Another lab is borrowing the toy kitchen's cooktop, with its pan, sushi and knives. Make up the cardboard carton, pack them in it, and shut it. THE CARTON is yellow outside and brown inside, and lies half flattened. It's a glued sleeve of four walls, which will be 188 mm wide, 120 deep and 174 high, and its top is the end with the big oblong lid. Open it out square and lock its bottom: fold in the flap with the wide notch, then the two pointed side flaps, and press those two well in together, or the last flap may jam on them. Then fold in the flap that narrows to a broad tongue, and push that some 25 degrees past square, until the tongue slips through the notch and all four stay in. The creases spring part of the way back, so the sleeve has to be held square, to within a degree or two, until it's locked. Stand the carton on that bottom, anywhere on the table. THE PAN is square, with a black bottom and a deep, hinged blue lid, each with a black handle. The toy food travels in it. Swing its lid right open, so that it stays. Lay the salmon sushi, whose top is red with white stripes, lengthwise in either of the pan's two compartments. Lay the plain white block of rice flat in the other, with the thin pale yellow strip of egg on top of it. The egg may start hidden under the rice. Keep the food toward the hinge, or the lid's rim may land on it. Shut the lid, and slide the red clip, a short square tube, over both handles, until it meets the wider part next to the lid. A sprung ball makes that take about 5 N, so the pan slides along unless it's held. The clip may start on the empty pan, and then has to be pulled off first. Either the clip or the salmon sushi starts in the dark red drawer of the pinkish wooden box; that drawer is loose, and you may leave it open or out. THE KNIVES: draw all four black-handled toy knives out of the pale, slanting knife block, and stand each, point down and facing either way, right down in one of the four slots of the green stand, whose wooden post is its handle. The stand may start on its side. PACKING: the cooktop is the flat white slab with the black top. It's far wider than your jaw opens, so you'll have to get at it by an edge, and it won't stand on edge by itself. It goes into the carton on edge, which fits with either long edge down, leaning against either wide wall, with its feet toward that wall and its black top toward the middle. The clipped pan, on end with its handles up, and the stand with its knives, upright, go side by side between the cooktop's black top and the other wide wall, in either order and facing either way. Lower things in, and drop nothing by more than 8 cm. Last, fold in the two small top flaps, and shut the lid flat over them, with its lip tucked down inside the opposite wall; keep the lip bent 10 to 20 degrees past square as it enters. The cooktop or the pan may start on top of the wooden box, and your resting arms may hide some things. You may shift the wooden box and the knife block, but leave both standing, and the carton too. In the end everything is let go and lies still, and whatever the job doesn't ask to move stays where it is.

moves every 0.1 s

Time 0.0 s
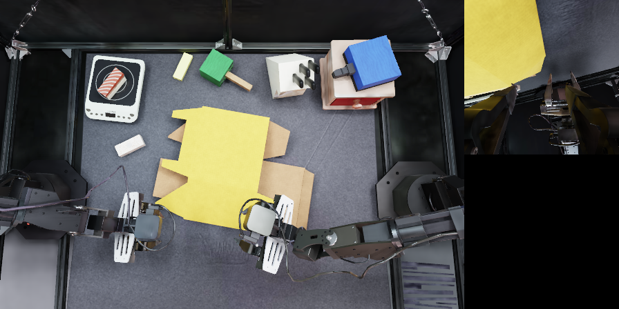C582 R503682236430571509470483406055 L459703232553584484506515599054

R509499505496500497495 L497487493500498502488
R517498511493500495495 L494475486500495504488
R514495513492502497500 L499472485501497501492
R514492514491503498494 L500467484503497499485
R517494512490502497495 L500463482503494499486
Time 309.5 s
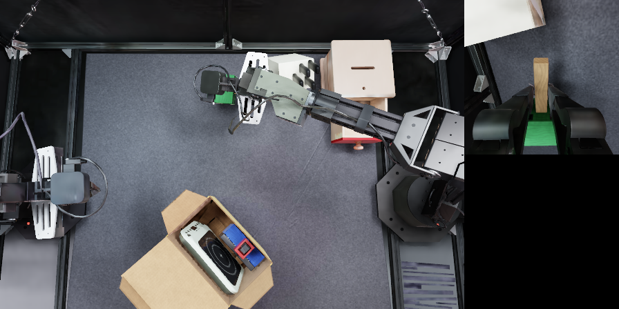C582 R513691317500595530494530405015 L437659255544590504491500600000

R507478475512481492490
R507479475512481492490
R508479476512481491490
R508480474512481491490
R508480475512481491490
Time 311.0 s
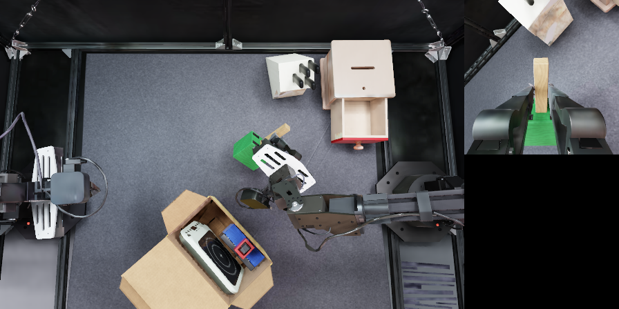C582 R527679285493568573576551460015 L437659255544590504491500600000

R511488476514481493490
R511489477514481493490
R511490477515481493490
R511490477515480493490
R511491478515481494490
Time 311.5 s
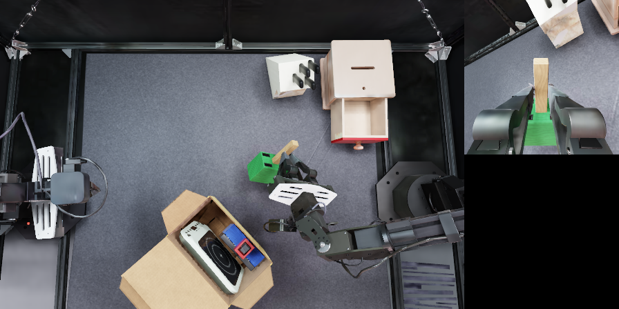C582 R532677275479555581588546492015 L437659255544590504491500600000

R511491477515480494490
R511492478515480494490
R512493477515480494490
R511493479515480495490
R511494478516480495490
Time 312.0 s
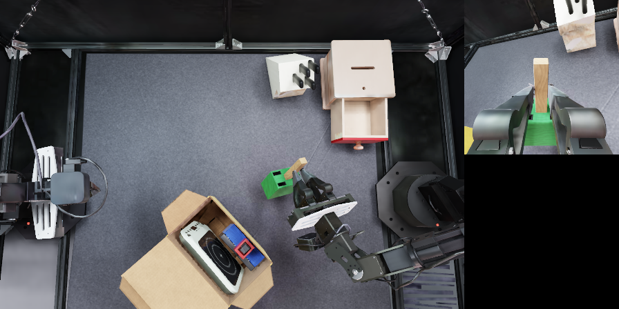C582 R537675266460542581590536526015 L437659255544590504491500600000

R512495479516480495490
R512495479516480495490
R511495479515479495490
R511496480515480496490
R510496480516480496490
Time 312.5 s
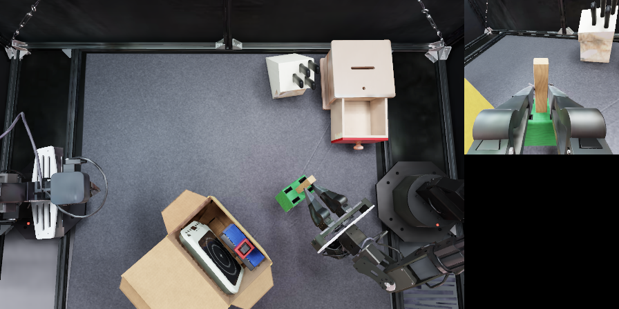C582 R542674257440530574580522556015 L437659255544590504491500600000

R511496482516480496490
R509496483516479496490
R508497485516479497490
R506504489514482498490
R504511492512486499490
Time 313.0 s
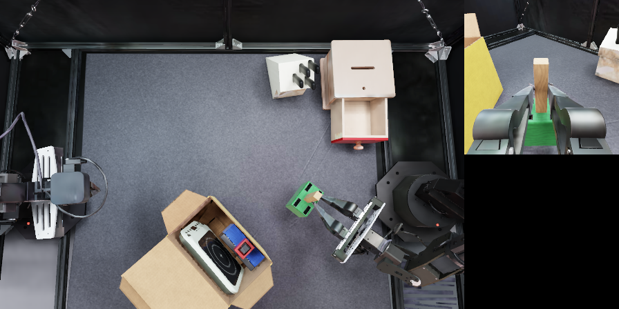C582 R546675251423521560562505578015 L437659255544590504491500600000

R502510495509491499490
R501510497506495500490
R500510498504497500490
R500510498503497500490
R500509499503498500490
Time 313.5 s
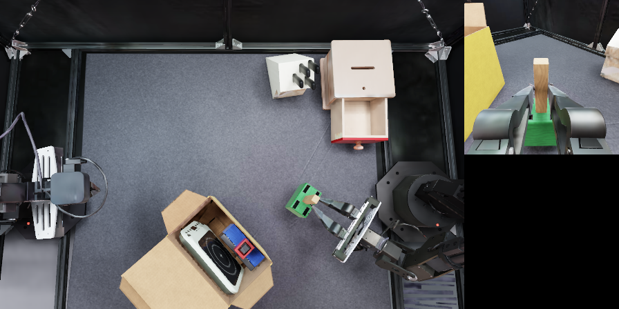C582 R546680250420519557558502581015 L437659255544590504491500600000

R501509499503498500490
R501509501504499500490
R501509500503498500490
R501506500503498500490
R501503501503498500490
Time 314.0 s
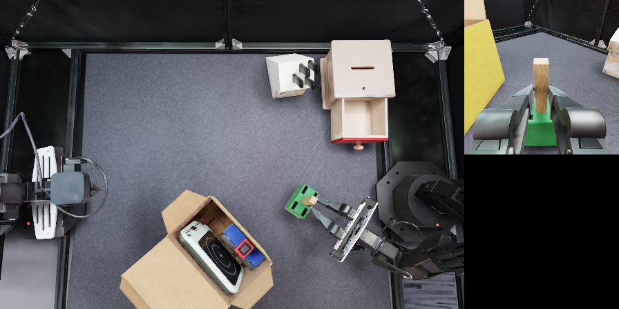C582 R546683250420519557558502582015 L437659255544590504491500600000

R501501501503499500490
R502500501
hold
R502500502
R502500502
R501499502
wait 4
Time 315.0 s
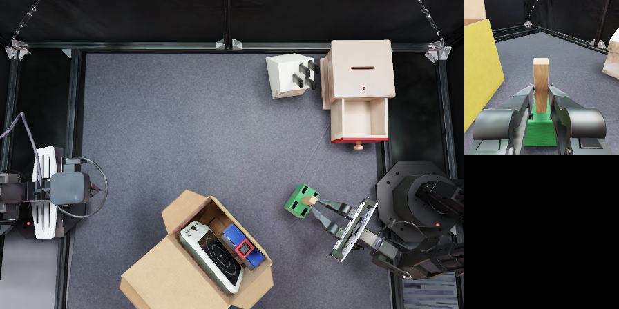C582 R546683250420518557558501582015 L437659255544590504491500600000

hold
hold
hold
hold
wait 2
R503503498
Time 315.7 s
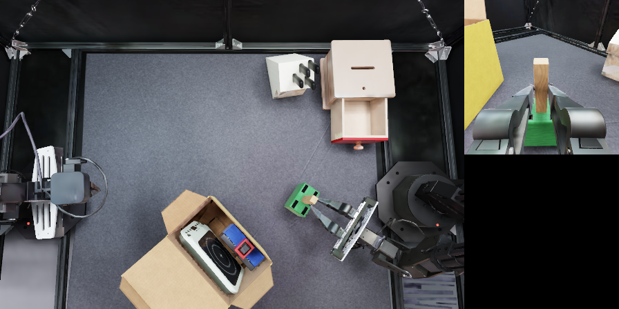C582 R546683250419517557558500582015 L437659256544590504491500600000

R504505496
R506507495500500499490
R507507495500500498490
R505504497
R503505497
